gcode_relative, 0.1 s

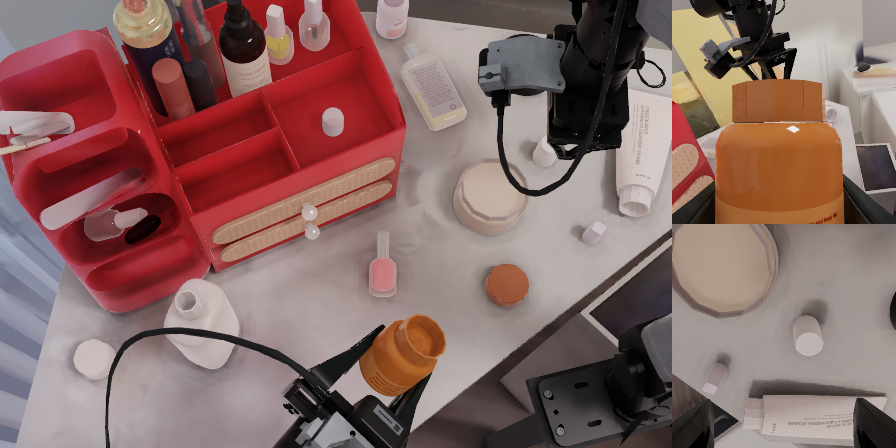R 267 -291 129, -3 -1 -100, 95 -32 -2, 70. L 64 -52 180, 57 -82 -3, -81 -56 -20, 51. Camera -39 24 829, 34 -8 -94, -23 -97 0

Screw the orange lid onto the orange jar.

T1 G91 G1 X-4.5 Y4.8 Z-0.4 A0.0 B0.1 C2.3 S70.7
T2 G91 G1 X11.8 Y-0.1 Z4.5 A0.4 B-0.8 C-0.8 S9.3
